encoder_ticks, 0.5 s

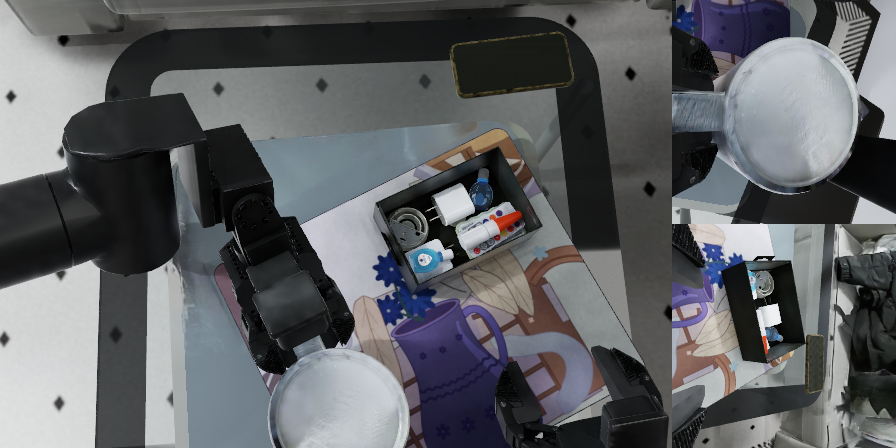R joints 58 -9 -3 -144 -6 27 3, 264 -225 156, 80 12 -59, 14 -99 -1, 82. L joints -79 37 -102 -102 14 -6 -75, 270 33 204, -50 -22 -84, -41 91 1, 29. Camera 187 10 1065, 24 -1 -97, -4 -100 0
2705,1945,2013,412,1975,2355,2078,82,1150,2471,888,883,2210,1981,1198,29

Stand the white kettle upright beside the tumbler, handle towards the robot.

2705,1945,2013,412,1975,2355,2078,82,1156,2687,891,720,2247,2135,1316,0
